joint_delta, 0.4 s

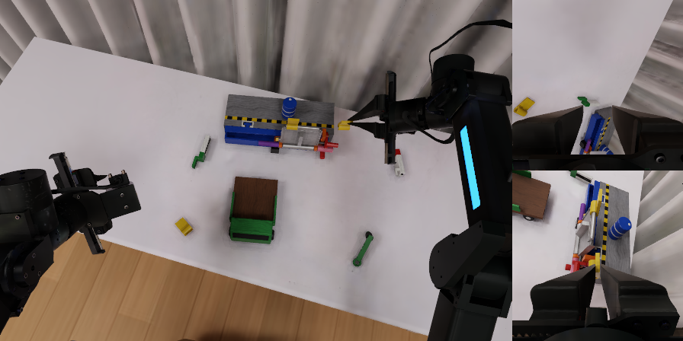R joints 0 151 142 -69 -46 77, 540 -117 169, 14 73 -67, 92 16 36, 4. L joints 14 61 33 -18 8 81, 299 310 195, 68 3 -73, 68 34 64, 32. Camera 149 6 763, 38 7 -92, 20 -98 0

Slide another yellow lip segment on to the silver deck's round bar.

R532503491521508600496 L502490493521483477501
